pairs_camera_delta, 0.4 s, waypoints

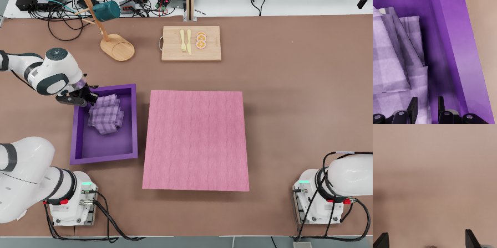R 587 -365 697, 2 49 87, 100 0 -3, 89. L -483 -106 1109, -6 41 91, -99 -16 0, 27. Camera 1038, -1 -35 -94

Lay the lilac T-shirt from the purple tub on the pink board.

L: position x=+6 y=+3 z=+2 rotation rx=-0.5 ry=+0.7 rz=-0.5 grip=+1
